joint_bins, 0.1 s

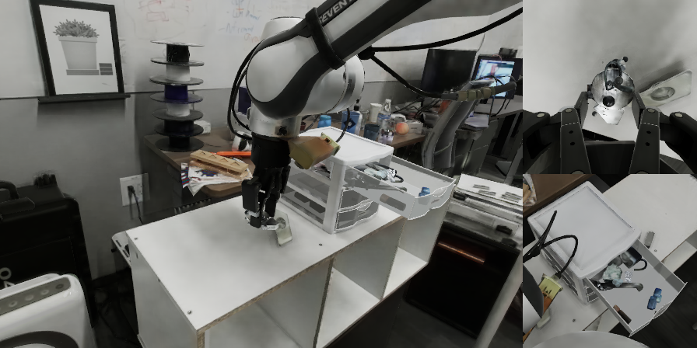R joints 23 40 -13 -91 14 130 -17, 675 167 68, -1 6 -100, 36 -93 -6, 51. Camera 272 515 393, 70 -59 -40, -61 -79 7

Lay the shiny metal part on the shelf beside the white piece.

128 130 128 128 129 130 128 31
